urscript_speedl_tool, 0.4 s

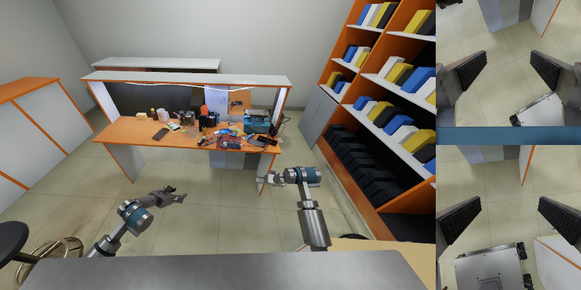R 273 757 478, 6 88 47, 98 4 -19, 82. L -219 770 426, 25 77 58, 89 5 -45, 66. Base. Camera 876, 0 69 73, 100 1 0

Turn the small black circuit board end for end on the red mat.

speedl(in_tool([-0.125, -0.095, -0.049, -0.12, -0.36, 0.24]), a=5) # right
rq_move(30) # right
speedl(in_tool([0.040, 0.216, -0.018, -0.35, -0.14, 0.44]), a=5) # left
rq_move(69) # left
set_base([0.000, 0.000, 0.000])
